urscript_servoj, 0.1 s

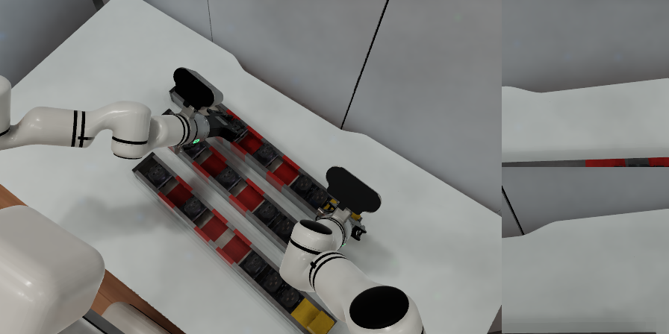R joints 72 88 -2 71 41 -40 -73, 492 -198 71, 53 -7 -84, -13 -99 0, 32. L joints -47 -103 139 61 -17 -38 -67, 533 124 70, 67 -12 -74, -15 -99 2, 31. Camera 135 -207 990, 33 24 -91, 58 -81 0
servoj([1.2639, 1.5311, -0.0375, 1.2404, 0.7123, -0.6903, -1.2700]) # right
rq_move(126) # right
servoj([-0.8206, -1.7914, 2.4255, 1.0612, -0.2907, -0.6712, -1.1760]) # left
rq_move(129) # left

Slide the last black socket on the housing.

servoj([1.2641, 1.5328, -0.0400, 1.2376, 0.7189, -0.6938, -1.2724]) # right
rq_move(177) # right
servoj([-0.7335, -1.7063, 2.3776, 1.0630, -0.3541, -0.6044, -1.0517]) # left
rq_move(136) # left
